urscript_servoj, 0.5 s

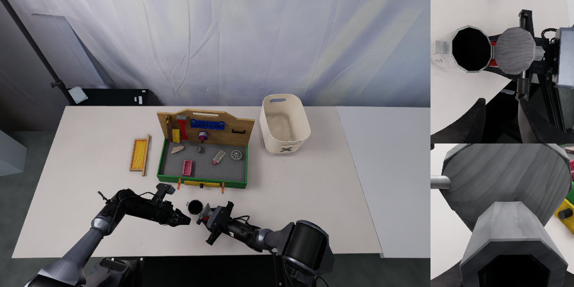R joints 61 102 -19 0 -47 2, 182 11 72, 44 72 -53, 85 -52 -1, 40. L joints -16 75 -35 -55 63 37, 153 86 167, -10 -72 -69, -36 -62 69, 33. Camera -7 -1 988, 48 -3 -88, -2 -100 2
servoj([1.0581, 1.7849, -0.3264, -0.0040, -0.8116, 0.0335]) # right
rq_move(152) # right
servoj([-0.2786, 1.3159, -0.6113, -0.9627, 1.0910, 0.6415]) # left
rq_move(171) # left

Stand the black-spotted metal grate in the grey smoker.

servoj([0.9370, 1.3912, -0.2897, -0.1184, -0.4868, 0.1007]) # right
rq_move(255) # right
servoj([-0.2929, 1.3412, -0.7526, -0.7992, 1.0557, 0.5020]) # left
rq_move(194) # left
